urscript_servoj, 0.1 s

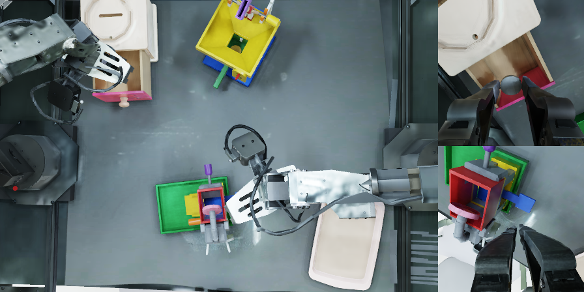R joints 5 3 15 9 52 64, -73 -42 152, -16 31 -94, 43 -84 -35, 0. L joints 43 -8 30 1 68 159, 205 251 135, 0 0 -100, -46 -89 0, 28. Camera 6 -4 876, 5 3 -100, 1 -100 -3
servoj([0.0806, 0.0564, 0.2653, 0.1589, 0.9090, 1.1230]) # right
rq_move(255) # right
servoj([0.7529, -0.1477, 0.5282, 0.0114, 1.1825, 2.7750]) # left
rq_move(133) # left

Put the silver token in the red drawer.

servoj([0.7574, -0.1478, 0.5258, 0.0122, 1.1815, 2.7778]) # left
rq_move(255) # left
